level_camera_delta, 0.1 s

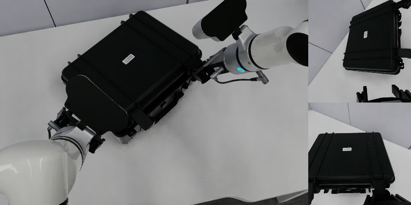R 103 648 376, -34 87 36, 71 -1 70, 23. L -138 619 232, -7 84 54, 76 40 -52, 60. Camera 824, 0 91 41, 100 0 0

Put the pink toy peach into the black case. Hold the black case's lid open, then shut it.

R501511497501501501489 L500500500500500500501
